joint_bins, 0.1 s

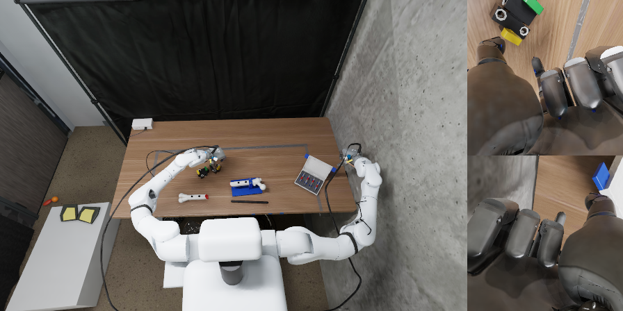R joints -59 -68 16 -70 -27 19 35, 524 -644 169, 3 -2 -100, -87 49 -4, 34, tips -64 -141 233, -60 -185 233, -30 -144 134, -9 -147 131, 10 -154 122. L joints 2 45 67 -90 47 -21 -28, 594 74 93, 15 21 -97, 79 -61 0, 44, tips -65 141 225, -64 196 226, -30 153 127, -9 155 123, 10 161 115. Camera -190 -2 1392, 54 -2 -84, -5 -100 -1

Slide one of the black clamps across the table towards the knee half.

118 127 134 119 123 133 122 61 129 126 127 129 130 127 128 128 128 128 128 128 128 128 128 130 126 129 133 131 129 134 123 128 128 128 128 128 128 128 128 128 128 128 128 128 128 128
